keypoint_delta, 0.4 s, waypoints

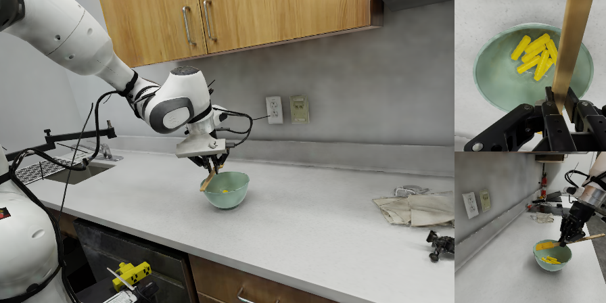R -94 330 823, 3 93 36, -99 -1 11, 17. Camera 473, -5 31 95, 99 15 0

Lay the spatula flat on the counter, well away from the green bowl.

R381517624477488529510489521
